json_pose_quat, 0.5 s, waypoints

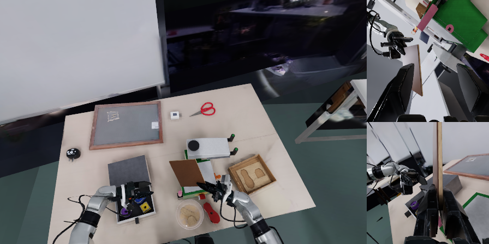R 288 -70 206, 35 93 7, 85 -29 -44, 5. L 275 134 157, 24 -93 -28, 74 36 -57, 52. Camera 73 -4 1067, 50 1 -87, 3 -100 1
{"right": {"position": [0.288, -0.070, 0.206], "rotation": [0.541, -0.633, -0.252, -0.494], "gripper": 0.005}, "left": {"position": [0.275, 0.134, 0.157], "rotation": [0.335, 0.266, 0.753, -0.500], "gripper": 0.052}}

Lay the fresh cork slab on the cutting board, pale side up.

{"right": {"position": [0.288, -0.070, 0.207], "rotation": [0.206, -0.408, -0.544, -0.703], "gripper": 0.000}, "left": {"position": [0.282, 0.163, 0.133], "rotation": [0.303, 0.206, 0.868, -0.335]}}
